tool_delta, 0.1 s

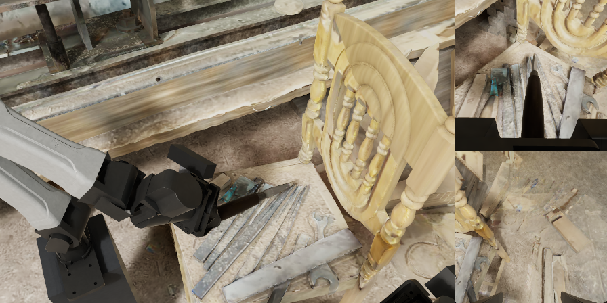R 208 502 110, 68 64 37, 48 0 -88, 74. L -35 689 421, 62 60 51, 72 -18 -67, 26. Camera 846, 0 75 66, 100 0 0

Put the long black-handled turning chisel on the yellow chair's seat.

R500500500 L471519508494502506474
